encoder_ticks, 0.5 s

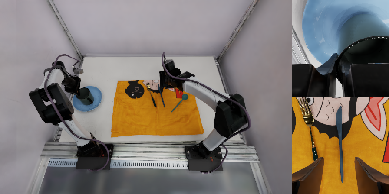R joints 33 98 75 -28 11 21, 380 -93 138, 63 16 -76, 16 -98 -8, 44. L joints 26 107 82 -51 10 34, 338 465 87, 27 -5 -96, -15 -99 1, 6. Camera -111 15 850, 49 1 -87, 2 -100 0
2419,3160,2904,1728,2177,2282,44,2348,3262,2980,1468,2167,2430,6

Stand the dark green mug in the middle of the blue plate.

2427,3182,2876,1751,2199,2298,44,2357,3264,2945,1532,2192,2441,0
